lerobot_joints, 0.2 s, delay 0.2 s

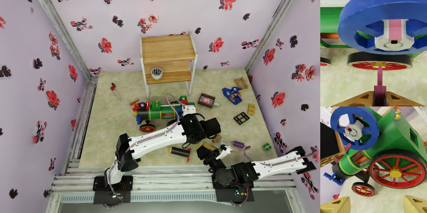R joints 101 23 13 -13 75 68, 134 -140 188, 90 42 -12, 22 -68 -70, 46. L joints -75 116 121 -84 -40 -70, 223 -59 232, 65 6 -76, 3 -100 -5, 9. Camera -129 44 961, 53 1 -85, -1 -100 -2
{"right_j1.pos": 100.7, "right_j2.pos": 23.2, "right_j3.pos": 13.1, "right_j4.pos": -13.3, "right_j5.pos": 74.8, "right_j6.pos": 67.7, "right_grip.pos": 50, "left_j1.pos": -74.6, "left_j2.pos": 116.2, "left_j3.pos": 120.8, "left_j4.pos": -84.0, "left_j5.pos": -40.0, "left_j6.pos": -69.6, "left_grip.pos": 10}

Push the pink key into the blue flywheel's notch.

{"right_j1.pos": 100.7, "right_j2.pos": 23.2, "right_j3.pos": 13.1, "right_j4.pos": -13.3, "right_j5.pos": 74.8, "right_j6.pos": 67.7, "right_grip.pos": 50, "left_j1.pos": -74.8, "left_j2.pos": 116.1, "left_j3.pos": 121.6, "left_j4.pos": -80.5, "left_j5.pos": -42.8, "left_j6.pos": -68.7, "left_grip.pos": 0}
